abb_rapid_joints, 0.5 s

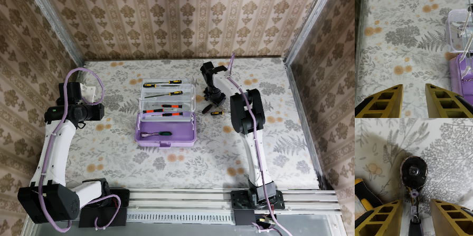R joints 17 138 114 -61 9 62, 463 -167 13, 12 -12 -99, -69 -72 1, 34. L joints 3 67 63 -51 4 7, 300 328 209, 57 0 -82, -2 -100 -1, 25. Camera -150 -38 954, 48 5 -87, 2 -100 -5
T_ROB_R: MoveAbsJ [17.3,138.1,114.0,-61.2,8.7,62.3], vmax, fine, tool0;
T_ROB_R: g_MoveTo 34.0;
T_ROB_L: MoveAbsJ [3.4,66.7,62.7,-51.2,3.9,7.0], vmax, fine, tool0;
T_ROB_L: g_MoveTo 25.2;

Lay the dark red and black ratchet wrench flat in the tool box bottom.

T_ROB_R: MoveAbsJ [17.5,138.8,113.6,-60.1,8.7,62.4], vmax, fine, tool0;
T_ROB_R: g_MoveTo 0.0;
T_ROB_L: g_MoveTo 25.7;
